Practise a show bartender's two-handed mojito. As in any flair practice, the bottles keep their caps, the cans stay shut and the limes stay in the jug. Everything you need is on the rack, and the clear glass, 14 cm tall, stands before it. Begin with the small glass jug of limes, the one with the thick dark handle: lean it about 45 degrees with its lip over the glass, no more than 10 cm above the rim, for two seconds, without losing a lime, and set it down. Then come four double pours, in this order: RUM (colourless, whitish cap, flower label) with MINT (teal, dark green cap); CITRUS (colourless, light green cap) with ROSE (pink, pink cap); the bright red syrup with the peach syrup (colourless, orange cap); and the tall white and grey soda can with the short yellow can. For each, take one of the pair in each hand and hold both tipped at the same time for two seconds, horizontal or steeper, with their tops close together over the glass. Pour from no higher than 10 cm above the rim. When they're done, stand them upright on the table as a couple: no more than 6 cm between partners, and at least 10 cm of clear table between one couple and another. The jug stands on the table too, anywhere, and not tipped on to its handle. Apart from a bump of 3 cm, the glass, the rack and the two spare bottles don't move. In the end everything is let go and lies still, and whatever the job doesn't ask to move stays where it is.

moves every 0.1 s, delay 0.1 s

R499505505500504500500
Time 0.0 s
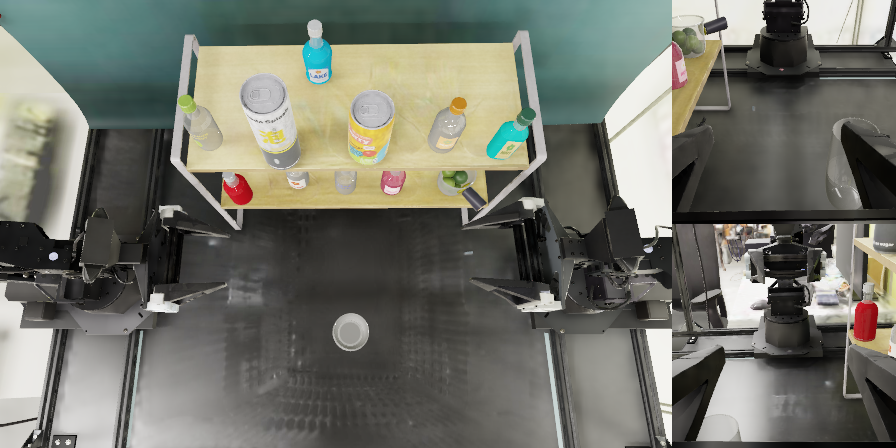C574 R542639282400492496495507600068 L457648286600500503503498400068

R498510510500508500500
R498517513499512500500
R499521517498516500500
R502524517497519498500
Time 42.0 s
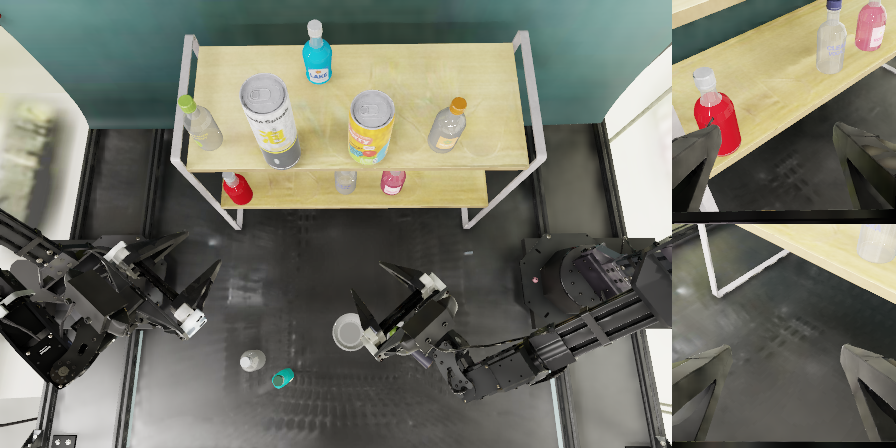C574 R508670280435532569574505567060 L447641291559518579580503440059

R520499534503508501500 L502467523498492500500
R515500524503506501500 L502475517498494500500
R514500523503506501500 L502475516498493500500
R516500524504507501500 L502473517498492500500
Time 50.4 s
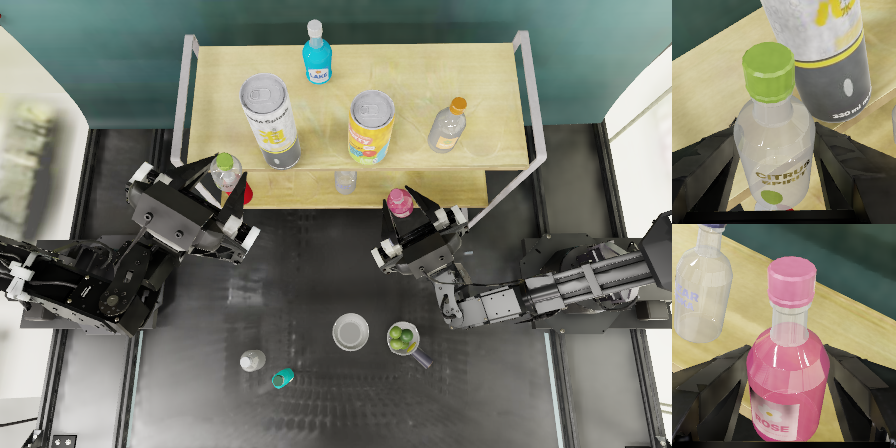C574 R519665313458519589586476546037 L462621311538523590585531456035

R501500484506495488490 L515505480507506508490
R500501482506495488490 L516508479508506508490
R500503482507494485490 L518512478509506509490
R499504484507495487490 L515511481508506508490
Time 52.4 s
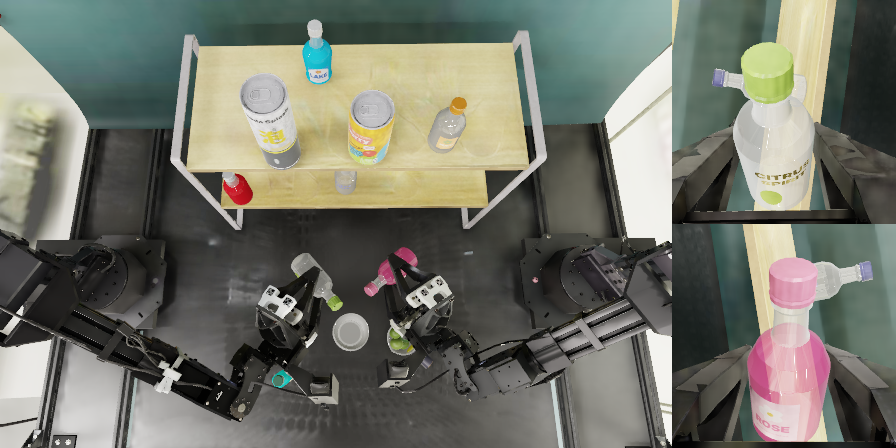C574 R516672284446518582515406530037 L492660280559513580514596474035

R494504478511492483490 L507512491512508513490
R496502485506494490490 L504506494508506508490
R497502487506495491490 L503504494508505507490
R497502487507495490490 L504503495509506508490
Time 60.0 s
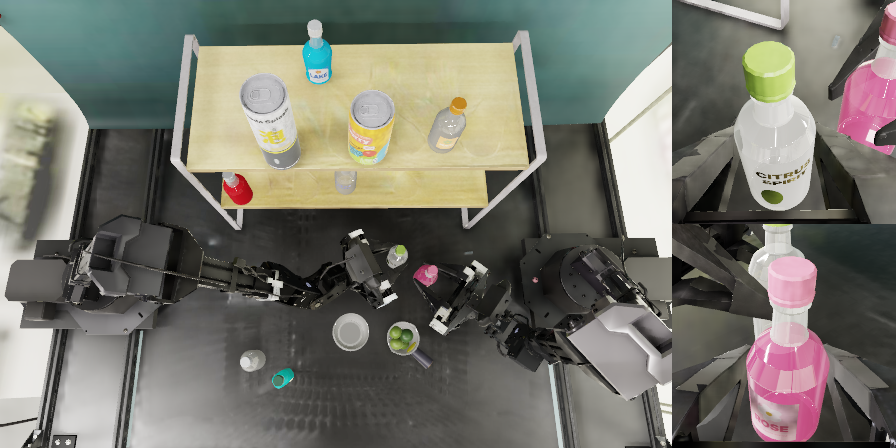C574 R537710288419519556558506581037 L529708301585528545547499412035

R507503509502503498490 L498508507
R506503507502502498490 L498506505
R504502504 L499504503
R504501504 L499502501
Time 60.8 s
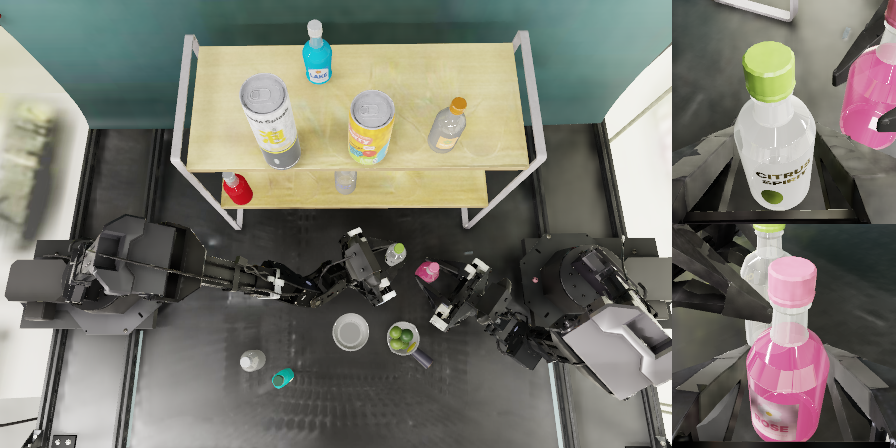C574 R538711290421519558560504580037 L529710302584529546548500412035

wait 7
R500499500500500500525 L500500500500500500527
R500500500500500500525 L500500500500500500527
R500500500500500500521 L500500500500500500522
hold
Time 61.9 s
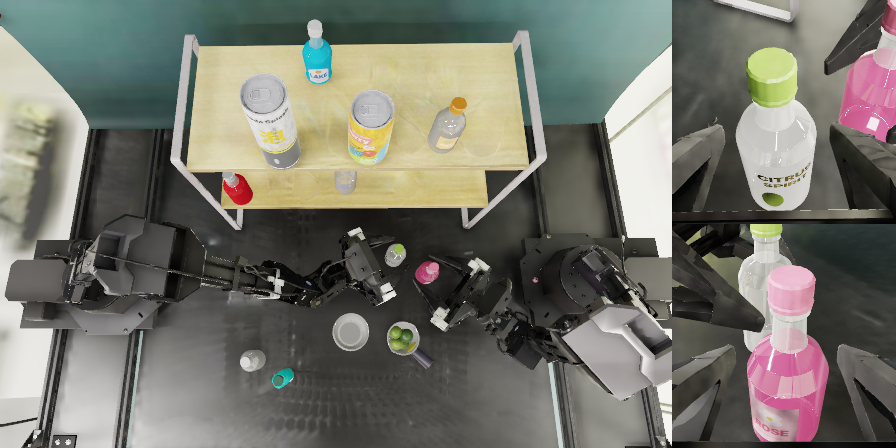C574 R538711290421519558560503580058 L529710303584529546548501412057

hold
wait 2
R502496498 L498496500
R503493496 L496492498
R506482492 L492480495
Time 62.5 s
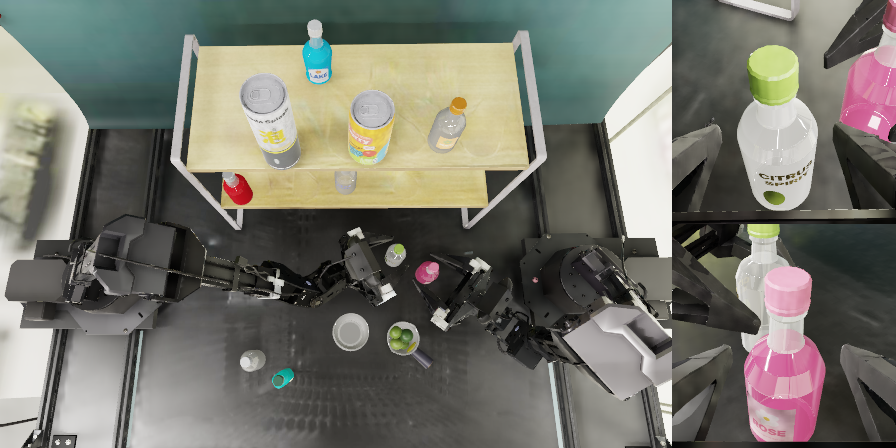C574 R539711290421519559560503580060 L528710303584529546548501412059

R509474490 L491465494
R508467492499500501500 L497452494499496498500
R506464494498502501500 L503445495498492499500
R503462497498503501500 L506444493496489499500
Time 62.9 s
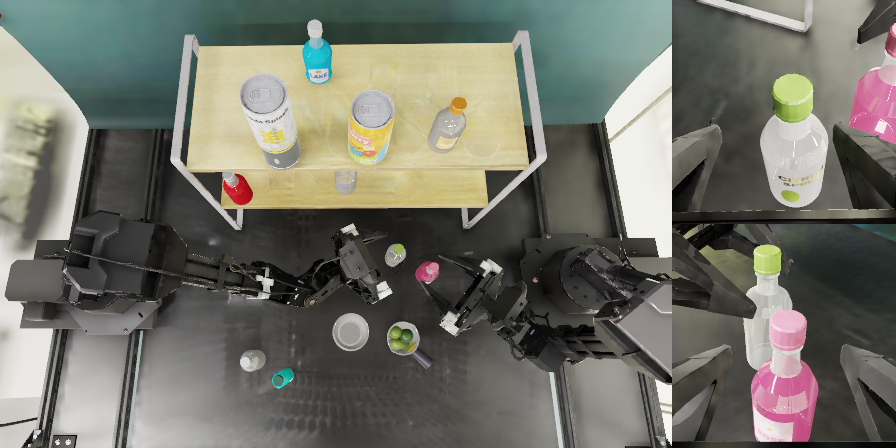C574 R541701288422518559561502580060 L525702303581531550551504414059

R501461498498503501500 L508440491494488498500
R499460500499504501500 L502445491494487497500
R498459500498504501500 L496449493494487496500
R495457500498505502500 L488456494496488496500
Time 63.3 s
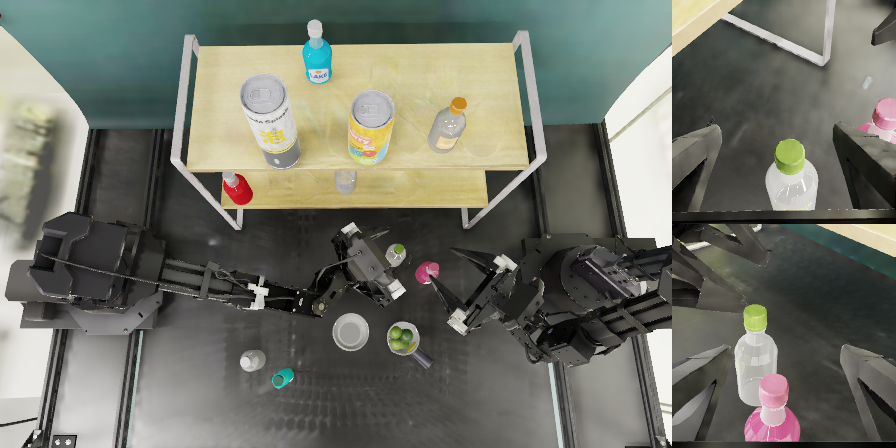C574 R543688288425519563564501577060 L524687302572535560563504423059

R493455500498505503500 L483459496497487496500
R493454502498506503500 L478463497498488495500
R493453503498506503500 L475466498499488495500
R494467501498504503500 L482475498500493496500
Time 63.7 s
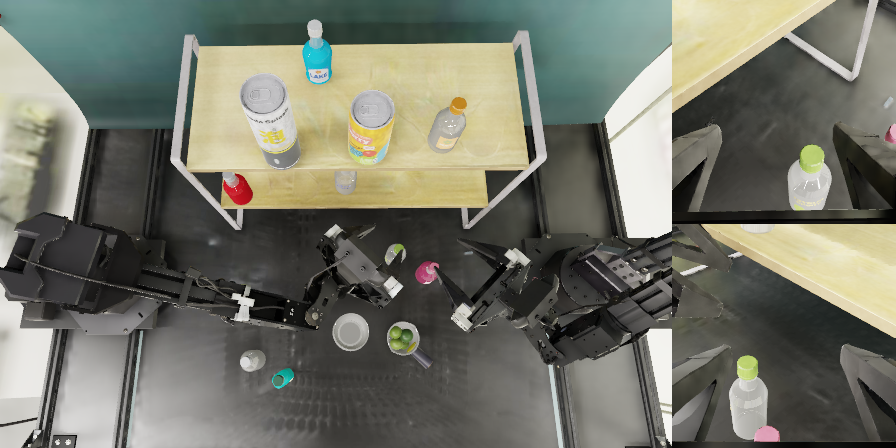C574 R542674290429520568569500572060 L517677302562534571575501434059

R494467502498504503500 L478481498500493497500
R493461502499505503500 L471483500501491497500
R492468501498504503500 L478485499500494497500
R493466502498504503500 L476486499501493497500
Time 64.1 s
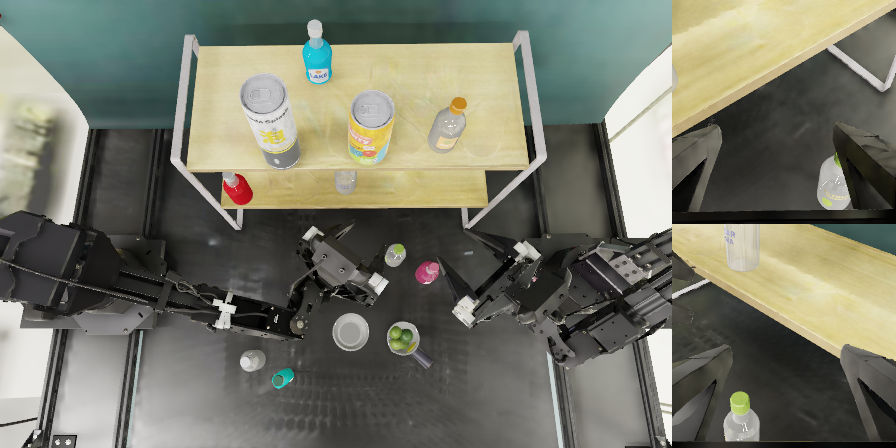C574 R542664292433520571573501568060 L508672302554532578582501443059

R493461504499505502500 L469486500501491497500
R492455505499506503500 L462486502502489497500
R492454506499507504500 L461485502502489497500
R493455507499507504500 L461488503502489498500
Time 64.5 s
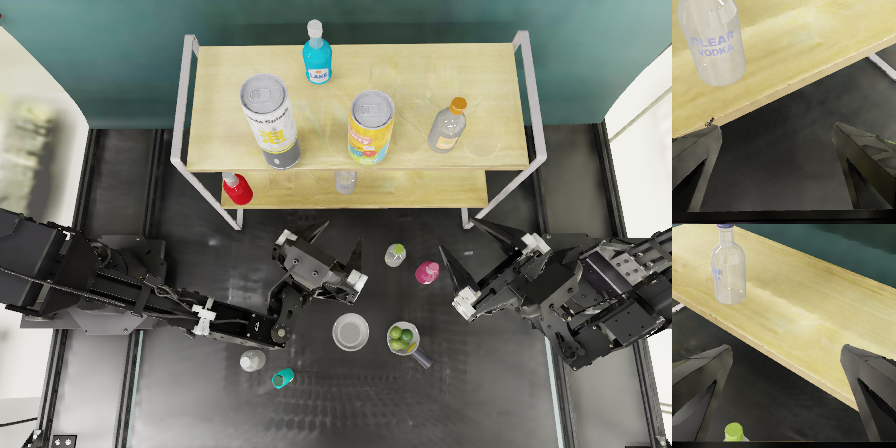C574 R541653294438520576577500563060 L496669303544530585588501453059

R493455507499507504500 L461489504502488498500
R493457508499506503500 L461491504502488498500
R493459508499506503500 L463492504502488498500
R493461508500506504500 L465493503502488498500
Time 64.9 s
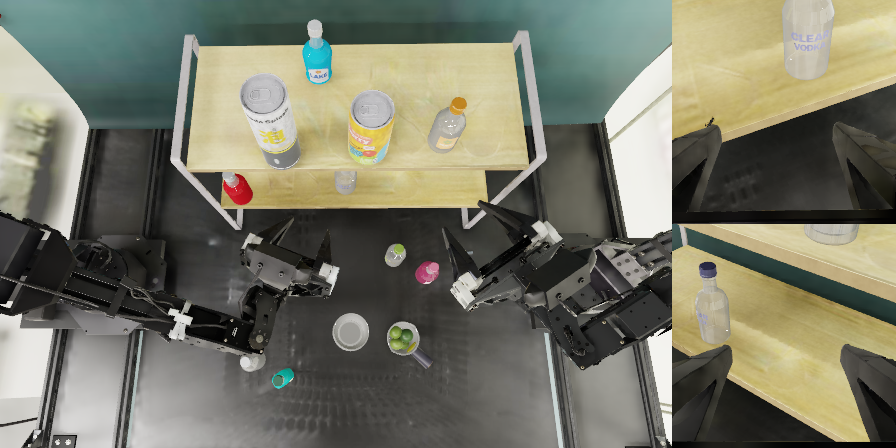C574 R540641297445520581583500557060 L481666305531527591595501467059

R493463509500507504500 L467493503502488498500
R493467510500506504500 L470494503502488499500
R493469512500506504500 L472495502501489499500
R494473513500506503500 L476496502501489499500
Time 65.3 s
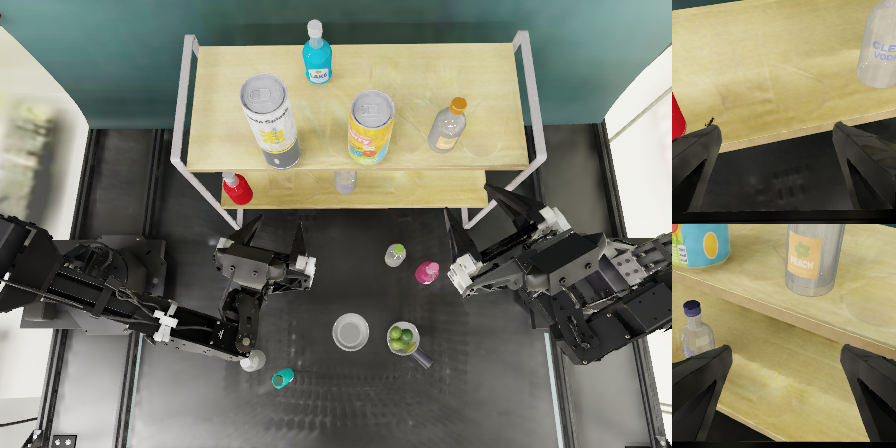C574 R539633301451520585587501550060 L469664306516524596598501483059

R494475513500505503500 L479496502501490499500
R494481508501503503500 L487497500501494499500
R494482507500502504500 L489498500501494499500
R493483507501502503500 L489498500501494499500
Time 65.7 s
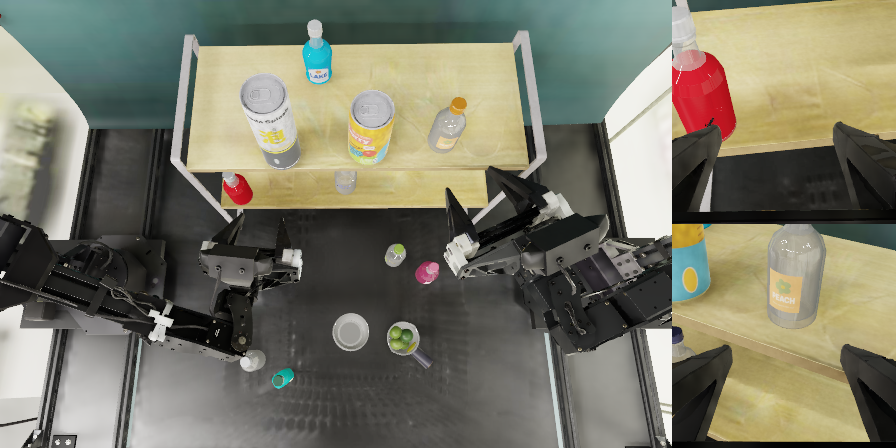C574 R539628305457521588590501544060 L462663306505523597600502494059

R494483508501502503500 L491498500501495499500
R494484507501502503500 L492498500501495499500
R494484507501502504500 L493498500501495499500
R494485506501502504500 L493498501501495499500
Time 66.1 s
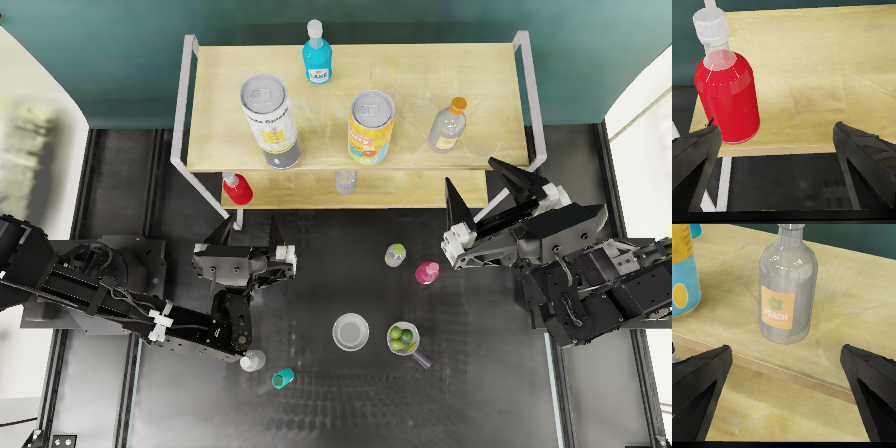C574 R538627308460521589591501541060 L458662307498522597600502502059

R494485506501502503500 L495498500501496499500
R494485506501501503500 L495498502501496498500
R494486504501500503500 L498499501
R494488502501500503500
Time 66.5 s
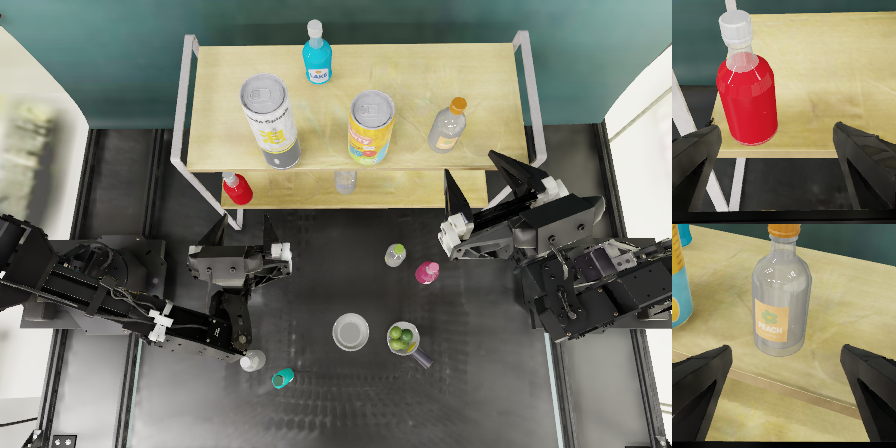C574 R538625310463521590593501538060 L456661307493521598600502506059

R494488500501499503500
R494488500501499503500
R495488500501499503500
R495488500501499504500
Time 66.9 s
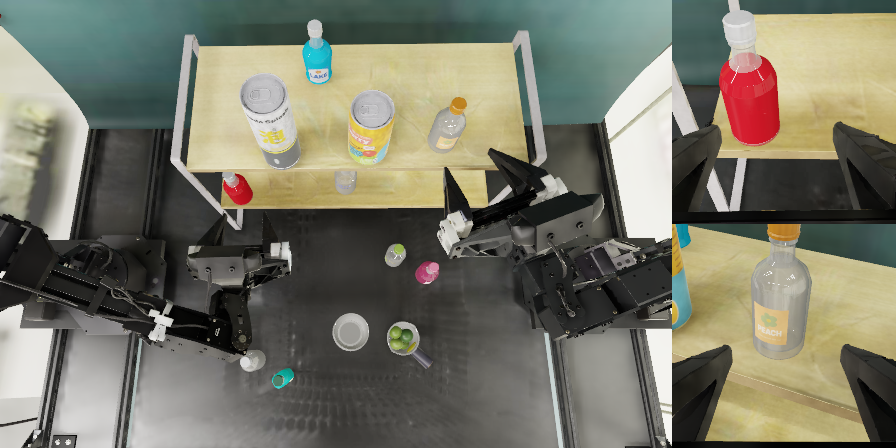C574 R538625311463521590593501538060 L456661307493521597600501507059

R496491500
R497495500
R499498500
hold
